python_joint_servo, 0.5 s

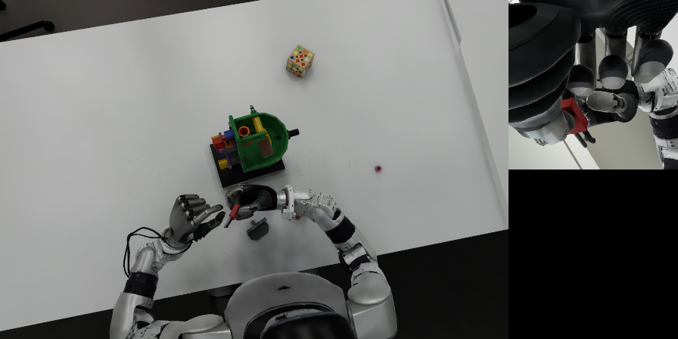R joints -17 -20 25 -10 66 38 29, 220 61 214, -46 53 71, -54 -80 25, 8, tips -6 -87 129, -8 -108 129, 2 -77 89, 16 -82 84, 33 -86 75. L joints -4 56 -30 -3 28 -49 61, 221 90 214, 16 -99 1, 33 6 94, 22, tips -5 78 133, -7 114 132, 3 80 84, 18 83 80, 32 84 73. Camera 136 38 864, 24 -4 -97, -17 -99 0
right.servo_j([-0.298, -0.349, 0.444, -0.181, 1.151, 0.667, 0.512])
right.gripper.move(0.008)
right.move_thumb(-0.006, -0.087, 0.129)
right.move_index(-0.008, -0.108, 0.129)
right.move_middle(0.002, -0.077, 0.089)
right.move_ring(0.016, -0.082, 0.084)
right.move_little(0.033, -0.086, 0.075)
left.servo_j([-0.076, 0.985, -0.523, -0.055, 0.496, -0.863, 1.064])
left.gripper.move(0.022)
left.move_thumb(-0.005, 0.078, 0.133)
left.move_index(-0.007, 0.114, 0.132)
left.move_middle(0.003, 0.080, 0.084)
left.move_ring(0.018, 0.083, 0.080)
left.move_little(0.032, 0.084, 0.073)

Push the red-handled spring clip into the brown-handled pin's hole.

right.servo_j([-0.313, -0.384, 0.420, -0.252, 1.175, 0.712, 0.447])
right.gripper.move(0.000)
right.move_thumb(-0.006, -0.086, 0.129)
left.servo_j([-0.080, 0.988, -0.522, -0.053, 0.487, -0.863, 1.064])
left.gripper.move(0.027)
left.move_thumb(-0.005, 0.079, 0.133)
left.move_index(-0.006, 0.113, 0.132)
